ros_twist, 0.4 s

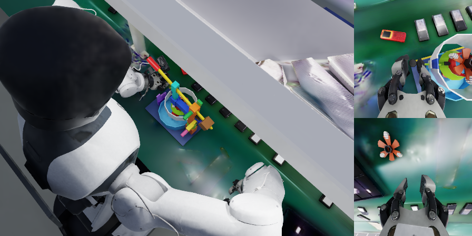R 264 -459 94, -20 -2 -98, 16 99 -5, 34. L 421 119 115, 76 -21 -61, -27 -96 -2, 19. Camera 54 -318 1131, 24 25 -94, 71 -70 0

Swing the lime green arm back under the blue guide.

right_twist: {linear: {x: -0.083, y: -0.082, z: -0.023}, angular: {x: 0.02, y: -0.09, z: -0.51}}
right_gripper: {position: 0.035}
left_twist: {linear: {x: -0.089, y: 0.018, z: 0.001}, angular: {x: -0.01, y: 0.00, z: 0.39}}
left_gripper: {position: 0.000}
